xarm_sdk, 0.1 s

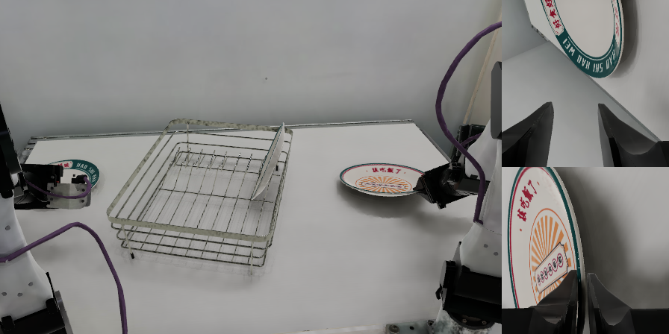R 348 -396 53, 77 -18 -61, -63 -31 -71, 6. L 377 429 97, 81 -10 -57, -57 6 -82, 32. Camera -398 68 620, 83 -9 -54, -11 -99 1
right.set_servo_cartesian([347.8, -395.6, 52.9, -130.7, -20.7, -86.2])
right.set_gripper_position(54)
left.set_servo_cartesian([376.9, 429.0, 96.8, -124.9, -0.3, -96.7])
left.set_gripper_position(306)

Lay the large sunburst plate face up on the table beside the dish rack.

right.set_servo_cartesian([363.7, -398.7, 44.7, -117.8, -21.5, -88.2])
right.set_gripper_position(0)
left.set_gripper_position(314)
